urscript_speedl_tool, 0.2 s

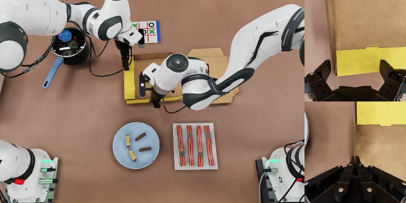R -14 1000 397, -25 97 2, -5 -4 100, 4. L -135 992 586, 1 98 -21, 7 -21 -98, 86. Camera 1032, -1 93 36, 100 1 0

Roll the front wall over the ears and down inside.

speedl(in_tool([0.000, 0.000, 0.000, 0.00, 0.00, 0.00]), a=5) # right
rq_move(255) # right
speedl(in_tool([-0.013, -0.003, 0.009, 0.01, 0.05, -0.30]), a=5) # left
rq_move(4) # left
